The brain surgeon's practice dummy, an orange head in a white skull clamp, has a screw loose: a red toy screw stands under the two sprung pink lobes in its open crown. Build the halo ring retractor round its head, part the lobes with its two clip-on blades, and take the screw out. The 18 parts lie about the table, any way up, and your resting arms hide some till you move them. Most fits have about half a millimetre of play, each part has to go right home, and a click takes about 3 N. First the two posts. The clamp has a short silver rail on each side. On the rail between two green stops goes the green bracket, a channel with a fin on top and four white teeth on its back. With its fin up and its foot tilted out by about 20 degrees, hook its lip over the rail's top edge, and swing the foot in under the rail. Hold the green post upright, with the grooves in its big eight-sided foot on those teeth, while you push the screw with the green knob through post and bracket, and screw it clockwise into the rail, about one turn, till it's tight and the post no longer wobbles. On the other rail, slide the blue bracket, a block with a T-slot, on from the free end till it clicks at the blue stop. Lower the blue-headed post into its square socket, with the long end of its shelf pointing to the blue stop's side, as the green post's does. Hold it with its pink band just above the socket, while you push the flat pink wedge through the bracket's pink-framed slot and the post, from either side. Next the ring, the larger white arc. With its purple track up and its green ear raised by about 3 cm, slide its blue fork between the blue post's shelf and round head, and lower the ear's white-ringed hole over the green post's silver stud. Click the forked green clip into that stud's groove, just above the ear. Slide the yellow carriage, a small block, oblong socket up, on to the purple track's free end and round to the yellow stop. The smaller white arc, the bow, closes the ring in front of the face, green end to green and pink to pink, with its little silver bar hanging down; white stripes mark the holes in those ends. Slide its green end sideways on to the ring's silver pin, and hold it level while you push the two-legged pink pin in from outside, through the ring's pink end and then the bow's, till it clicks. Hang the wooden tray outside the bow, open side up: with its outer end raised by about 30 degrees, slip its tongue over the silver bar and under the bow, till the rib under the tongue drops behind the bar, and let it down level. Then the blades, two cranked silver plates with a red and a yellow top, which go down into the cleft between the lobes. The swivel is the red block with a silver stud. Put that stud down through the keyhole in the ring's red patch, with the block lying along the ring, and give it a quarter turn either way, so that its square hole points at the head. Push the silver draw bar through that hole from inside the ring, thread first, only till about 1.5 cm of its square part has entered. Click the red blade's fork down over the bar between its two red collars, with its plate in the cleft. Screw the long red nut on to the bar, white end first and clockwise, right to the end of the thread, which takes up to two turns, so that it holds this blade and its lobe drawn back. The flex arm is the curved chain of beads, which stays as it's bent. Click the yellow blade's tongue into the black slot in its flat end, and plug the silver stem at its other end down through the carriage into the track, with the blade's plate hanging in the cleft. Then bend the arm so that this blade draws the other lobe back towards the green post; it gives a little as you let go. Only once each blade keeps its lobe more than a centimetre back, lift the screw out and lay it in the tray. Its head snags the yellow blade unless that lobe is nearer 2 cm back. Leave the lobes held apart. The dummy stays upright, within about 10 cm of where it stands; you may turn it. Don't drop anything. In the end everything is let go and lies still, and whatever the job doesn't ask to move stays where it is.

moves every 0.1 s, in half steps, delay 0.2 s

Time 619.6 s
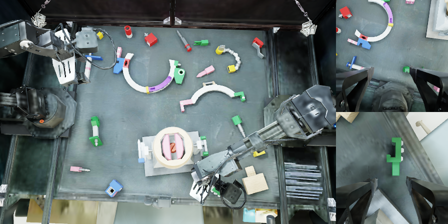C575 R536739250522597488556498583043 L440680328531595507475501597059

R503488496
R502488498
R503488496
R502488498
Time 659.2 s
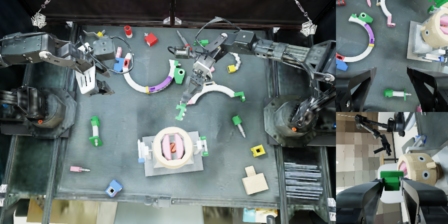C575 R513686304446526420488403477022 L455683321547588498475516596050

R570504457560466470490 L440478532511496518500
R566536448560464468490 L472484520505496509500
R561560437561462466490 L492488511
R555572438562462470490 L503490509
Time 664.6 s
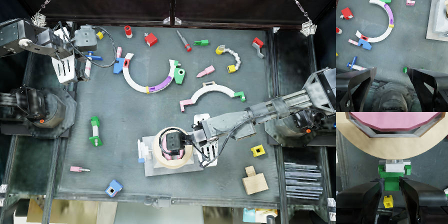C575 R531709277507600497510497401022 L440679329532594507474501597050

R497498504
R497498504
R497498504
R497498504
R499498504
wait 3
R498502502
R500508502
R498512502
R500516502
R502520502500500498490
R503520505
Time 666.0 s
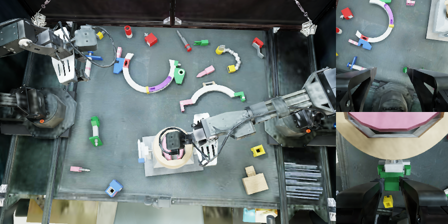C575 R531709278507600497510496401022 L440679329532594507474501597050

R507522505501498496490
R507524505
R508524503
R508524501
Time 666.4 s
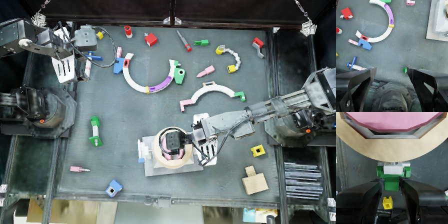C575 R531711278507600497511496401022 L440679329532594507474501597050

R510526502
R510526500
R511526498
R511526498
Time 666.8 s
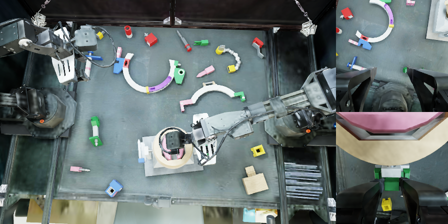C575 R531713278507600497511496401022 L440679329532594507474501597050

R500500500500500500490
hold
hold
hold
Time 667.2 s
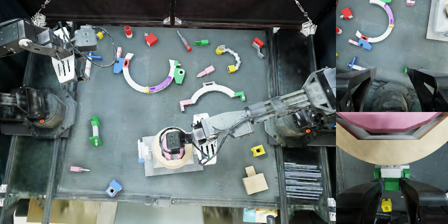C575 R531713279506600497511496401022 L440679329532594507474501597050

hold
R504504499500500510490
R506506499499502518490
R510504500498502526490
R510504500497502530490
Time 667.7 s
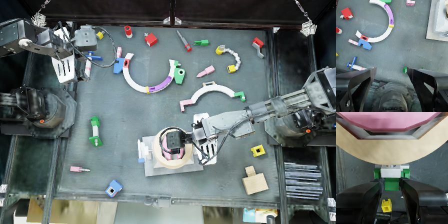C575 R531713279504600497511496401022 L440679329532594507474501597050

R512504500497502530490
R514504500497504530490
R518504503497504530490
R520504503497502528490
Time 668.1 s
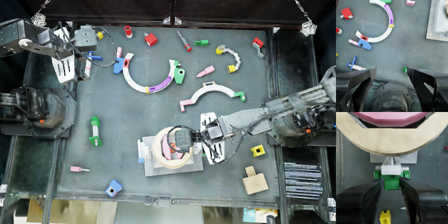C575 R531713279483598494512496401022 L440679329532594507474501597050

R518504501497502518490
R518506503499502506490
R516506503
R516510501
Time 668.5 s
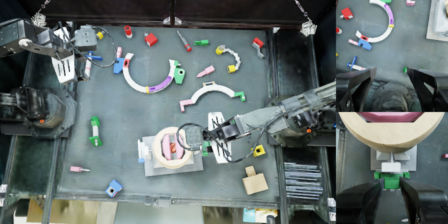C575 R532712279469595492512496401022 L440679329532594507474501597050

R514508500
R514510500
R514510502
R514510502
R514510502
R514510500
R514510500
R514510500
R514510502
R514510502
R514510502
R514510500
R514510500
R514510500
R514510502
R514510502
R514510502
R514510500
R514510500
R514510500
R514510502
R510510502501500494490
R508510501502500490490
R504508501502500488490
R500508500502500488490
R496510499502500490490
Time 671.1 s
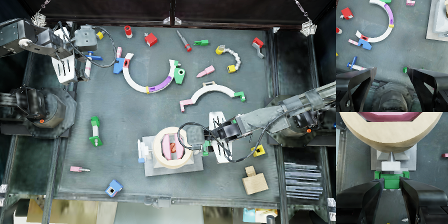C575 R532712279471595493512496401022 L440679329532594507474501597050

R496512499501500492490
R496514499
R500500500500500500490
hold
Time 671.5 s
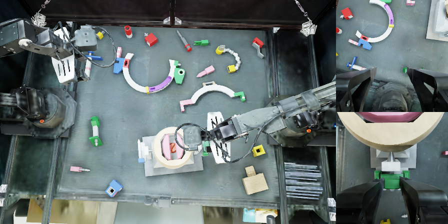C575 R532712279474596493511496401022 L440679329532594507474501597050

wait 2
R498500500501500496490
R496496499499500494490
R492496497499500494490
R488496498
